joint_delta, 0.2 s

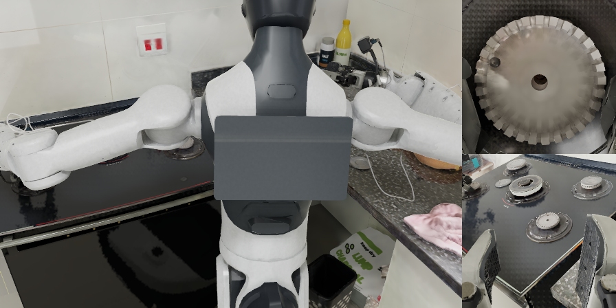R joints -152 -24 161 -132 13 -44 16, 310 -202 316, 42 91 7, 90 -40 -19, 48. L joints 147 -24 -141 -74 18 -35 -33, 272 707 1, 56 1 -83, 0 -100 -1, 71. Camera -937 144 856, 83 -4 -55, -5 -100 0

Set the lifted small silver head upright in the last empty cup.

R500500500500500500500501 L499502507503502500505460
